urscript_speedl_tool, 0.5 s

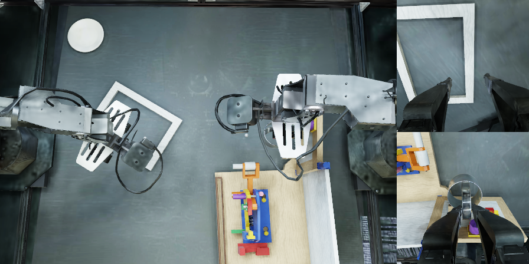R 168 667 145, 0 100 0, 2 0 100, 11. L -195 774 137, 4 100 -1, -50 1 -86, 43. Camera 857, 0 98 20, 100 0 0

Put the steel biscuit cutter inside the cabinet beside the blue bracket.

speedl(in_tool([-0.046, -0.237, 0.009, 0.00, 0.02, -0.06]), a=5) # right
rq_move(255) # right
speedl(in_tool([0.000, 0.000, 0.005, 0.01, 0.00, 0.00]), a=5) # left
rq_move(72) # left
